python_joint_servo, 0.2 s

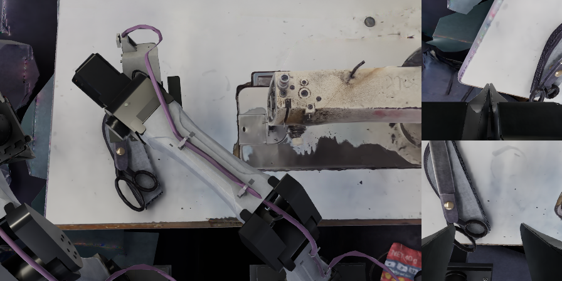R joints 48 115 107 -69 14 43, 285 111 143, 33 1 -94, 8 -100 2, 77. L joints 35 97 78 -67 8 5, 248 336 118, 15 -7 -99, 48 -87 14, 0. Camera 45 3 1059, 23 0 -97, -1 -100 0
right.servo_j([0.845, 2.014, 1.873, -1.201, 0.241, 0.743])
right.gripper.move(0.077)
left.servo_j([0.604, 1.689, 1.362, -1.161, 0.146, 0.094])
left.gripper.move(0.000)

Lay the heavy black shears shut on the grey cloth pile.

right.servo_j([0.848, 1.977, 1.850, -1.197, 0.231, 0.742])
right.gripper.move(0.079)
